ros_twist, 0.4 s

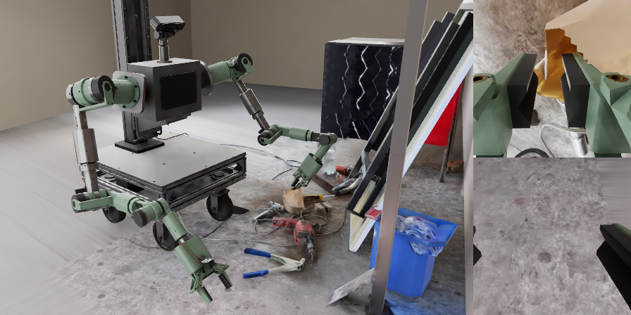R 735 -434 200, 74 0 -67, -1 -100 -1, 75. L 387 566 120, -48 -17 -86, 87 -24 -43, 17. Base. Camera 1433 -1211 1028, -59 73 -34, 77 63 0

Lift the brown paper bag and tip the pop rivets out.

right_twist: {linear: {x: 0.000, y: 0.000, z: 0.000}, angular: {x: 0.00, y: 0.00, z: 0.00}}
right_gripper: {position: 0.075}
left_twist: {linear: {x: -0.008, y: -0.004, z: -0.014}, angular: {x: 0.00, y: 0.00, z: 0.00}}
left_gripper: {position: 0.018}
cmd_vel: {linear: {x: 0.000, y: 0.000}, angular: {z: 0.000}}
